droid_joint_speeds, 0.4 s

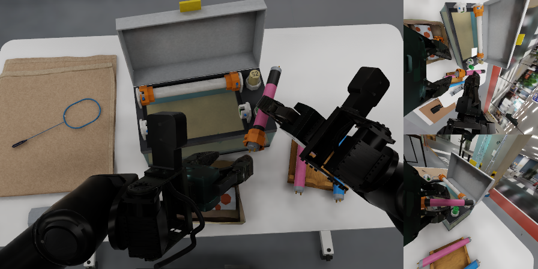R joints -10 -39 16 -127 -115 18 -63, 487 -129 202, 67 33 -67, -29 -71 -64, 24. L joints -23 33 -42 -136 103 35 69, 379 -51 216, 57 -51 -64, -29 -86 43, 55. Camera 152 5 824, 41 0 -91, -2 -100 -1

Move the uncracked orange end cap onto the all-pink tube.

[0.00, 0.00, 0.00, 0.00, 0.00, 0.00, 0.00, 0.81, -0.01, -0.04, 0.00, 0.03, -0.06, -0.01, -0.12, 0.40]
